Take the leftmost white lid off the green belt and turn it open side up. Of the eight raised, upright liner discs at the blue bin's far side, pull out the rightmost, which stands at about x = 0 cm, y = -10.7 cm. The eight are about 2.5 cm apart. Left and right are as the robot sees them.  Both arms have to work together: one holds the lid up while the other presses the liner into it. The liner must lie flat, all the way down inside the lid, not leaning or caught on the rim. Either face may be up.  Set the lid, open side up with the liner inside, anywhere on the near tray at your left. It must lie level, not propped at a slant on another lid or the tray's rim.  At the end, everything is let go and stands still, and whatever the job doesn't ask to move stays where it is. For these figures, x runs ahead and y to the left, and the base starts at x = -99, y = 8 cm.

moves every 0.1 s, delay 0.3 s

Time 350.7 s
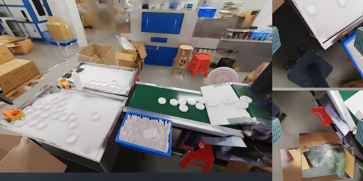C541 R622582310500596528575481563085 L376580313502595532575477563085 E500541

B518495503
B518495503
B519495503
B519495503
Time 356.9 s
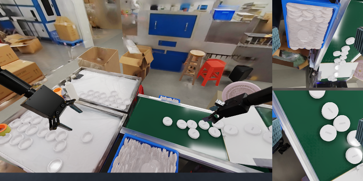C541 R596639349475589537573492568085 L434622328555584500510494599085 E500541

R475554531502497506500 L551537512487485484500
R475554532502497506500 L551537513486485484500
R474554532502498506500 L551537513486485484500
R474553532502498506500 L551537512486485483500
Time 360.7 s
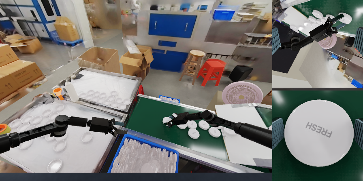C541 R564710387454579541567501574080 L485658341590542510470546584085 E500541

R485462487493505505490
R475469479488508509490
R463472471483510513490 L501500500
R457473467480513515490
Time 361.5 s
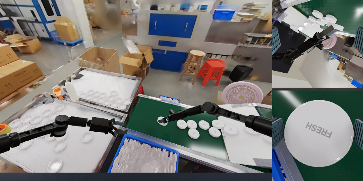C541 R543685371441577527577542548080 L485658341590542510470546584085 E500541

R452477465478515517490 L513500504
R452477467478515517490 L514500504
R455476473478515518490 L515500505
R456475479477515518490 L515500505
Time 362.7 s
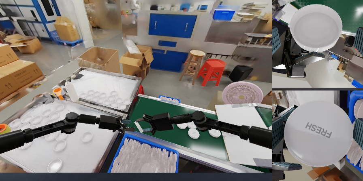C541 R502663347415550516544584469080 L496658345590542510470546584085 E500541

L509503501
L512503501
L513504501
L513504501
L510503500
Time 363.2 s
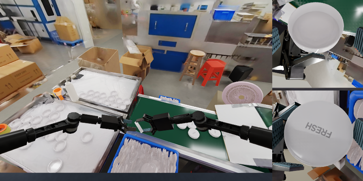C541 R502663347415550516544584469080 L499659345590542510470545584085 E500541

L507502500
L504501501500500501480
L501500500500500501480
L500500500500500500484
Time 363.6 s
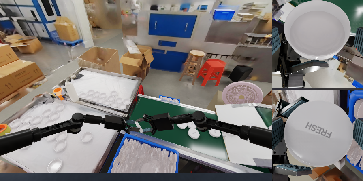C541 R502663347415550516544584469080 L503660346590542510470545584085 E500541

L500500500500500500488
L500500500500500500488
L500500500500500500488
hold
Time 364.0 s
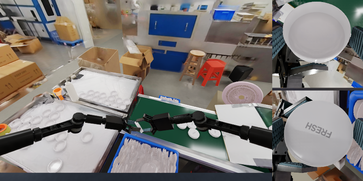C541 R502663347415550516544584469080 L503661346590543510469546584078 E500541

hold
hold
hold
R500500500500500500514
R500500500500500500505
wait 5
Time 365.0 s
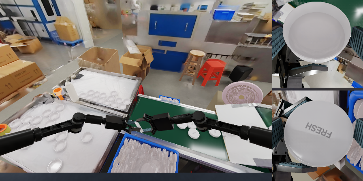C541 R502663347415550516544584469081 L503661346590543510469546584078 E500541

hold
R505497500 L497501499
R509495501 L494502497
R517492502 L491504494498499500490
R522490503 L487506493496497500490
R524496500499500493500 L489507494483489500490
R524503494498499487500 L491507496472482500490
R523509492500498483500 L493507496468479500490
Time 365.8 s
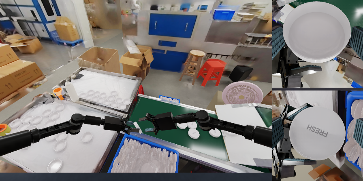C541 R508660348415550516543584468081 L500662343590543510468547582078 E500541

R521513491499499481500 L493508497464477500490
R518513490499498481500 L494507497463477500490
R516514490499497481500 L495507497463477501490
R515514489499498481500 L496506497464477501490
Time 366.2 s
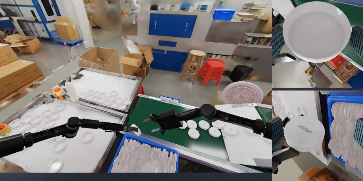C541 R518664344428569513561571464081 L497665341586549515449579535078 E500541

R515514489499498481500 L496506498464477501490
R515514489498498480500 L496507497463477500490
R514514488498498480500 L495507498464477500490
R514514489498497481500 L496506497463477501490
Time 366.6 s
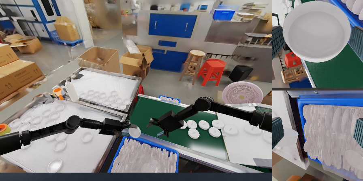C541 R524670339450586509579550463081 L495668341580559514448579467078 E500541

R514514488497498481500 L497506497463477501490
R514514488497498481500 L497506497463477500490
R514514488498498481500 L497506496463477500490
R511511490498499485500 L498504497471482500490
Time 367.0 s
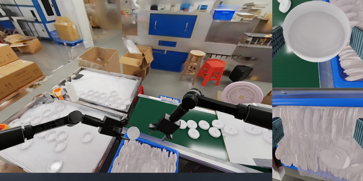C541 R531676333476597503590523463081 L493671339575565507471543414078 E500541

R507507492499499489500 L499503498479487500490
R503504497499499495500 L499502499489493500490
hold
hold
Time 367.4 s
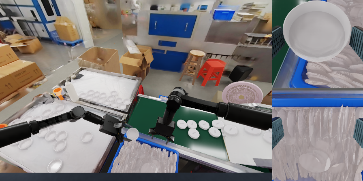C541 R536680330499600501593501464081 L492673338574567498498500400078 E500541

hold
hold
R506508492501500500460
R511516484501499500460
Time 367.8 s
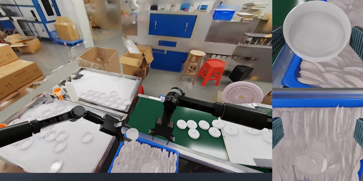C541 R536681330500600500594500465081 L492673338574567498499497400078 E500541

R513521481500499499460
R512522482500499499464
R509519485500499500484
R508516489500500500495
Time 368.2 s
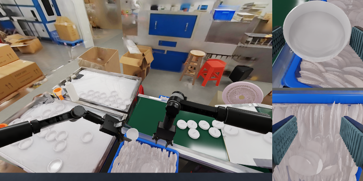C541 R540686325500600501594500466034 L492673338574567498499497400078 E500541

R506515492
R505515492
R504515495
R502514497
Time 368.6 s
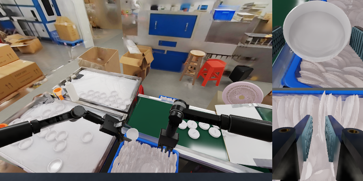C541 R543693320500600501594500467016 L492673338574567498499497400077 E500541

R501514499
R500514499
R500511499
R500508499
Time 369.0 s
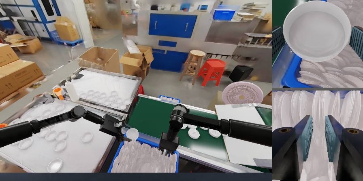C541 R544699318500600501594500466016 L492673338574567498499497400077 E500541

R500504500500500500484
R500502500500500500484
R500500500500500500491
hold
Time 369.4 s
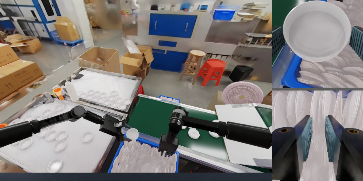C541 R544703318500600501594500466008 L492673338574567498499497400077 E500541

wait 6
R500491500 L500500500500500499490
R500482500 L500500500500500497490
R500468501 L500500500500500496490
R500458501 L500500500500500495490
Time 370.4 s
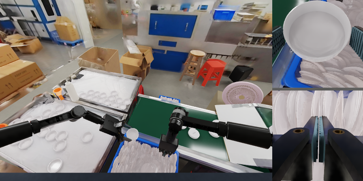C541 R544702318500600501594500466001 L492673338575566498499498400077 E500541

R498455503500500502499 L500501500500500494490
R496455505500499503499 L500501500499499494490
R483455513502495511499 L500501500499499494490
R470455520503492519499 L500500500500500494490
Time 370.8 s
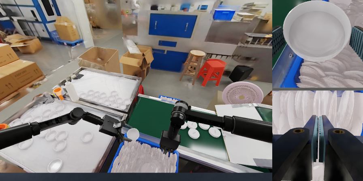C541 R543686318499600500594501467001 L493673338580560497498498400077 E500541

R463456527504491524499 L500500500500499494490
R458457529504490526499 L500500500499499494490
R456459529504490527499 L500501500499500494490
R456460528503490527499 L500501500500500495490
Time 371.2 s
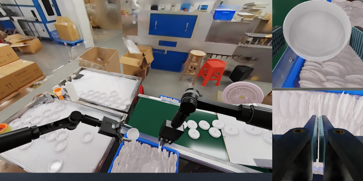C541 R532668325475597502595525479001 L493673338585553498498499400077 E500541

R457471523502492523499 L500500500500500495490
R458482518501495518499 L500500500499500494490
R462502508500498509499 L500500500499499494490
R465517501 L501500500500499494490
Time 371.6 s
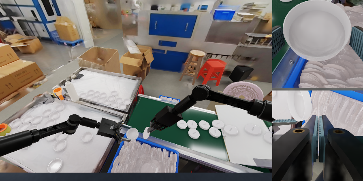C541 R513652338441580502580559497001 L492673339589547498498499400077 E500541

R473517498 L501500499500500495490
R480512498 L500500499499500497490
R490506499
R496502499
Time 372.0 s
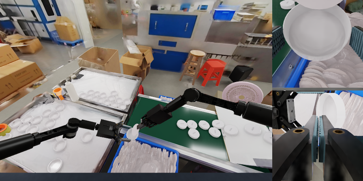C541 R499655339434575500575566499001 L492673339592539498499499400077 E500541

hold
hold
hold
R500502500
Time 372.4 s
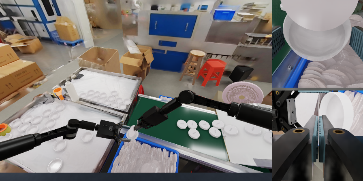C541 R496657339434575500575566499001 L492673338592538498499498400077 E500541

R499505500
R498509501
R498511501
R498512500
R498512500
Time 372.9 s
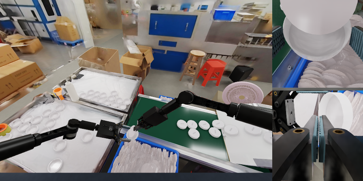C541 R496659339434575500575566498001 L492673338592538498499498400077 E500541

R498510500
R499507500
R500503500500499500514
R500501500500499500511
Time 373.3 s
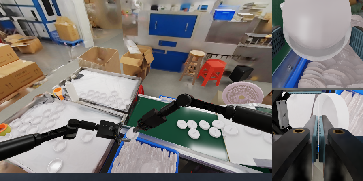C541 R495663339434575500575566498001 L492673338592538498499498400077 E500541

R500500500500500500509
hold
hold
hold
